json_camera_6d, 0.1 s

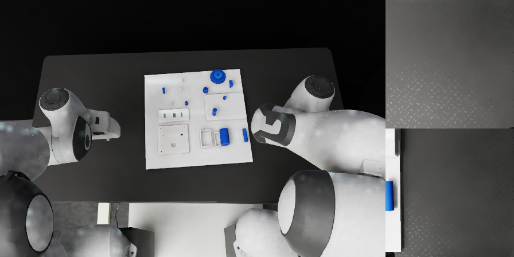R 298 3 961, 1 36 93, 100 -8 2, 77. L -325 34 972, 1 37 93, 100 -7 2, 76. Camera 1057, -1 -35 -94
{"right": {"position": [0.298, 0.003, 0.961], "rotation": [-0.077, -0.931, 0.357, 0.997, -0.076, 0.017], "gripper": 0.077}, "left": {"position": [-0.325, 0.034, 0.972], "rotation": [-0.069, -0.927, 0.368, 0.998, -0.068, 0.016], "gripper": 0.076}}

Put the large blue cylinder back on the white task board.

{"right": {"position": [0.298, 0.003, 0.961], "rotation": [-0.076, -0.931, 0.357, 0.997, -0.074, 0.017], "gripper": 0.078}, "left": {"position": [-0.322, 0.036, 0.973], "rotation": [-0.071, -0.928, 0.366, 0.997, -0.069, 0.016], "gripper": 0.078}}
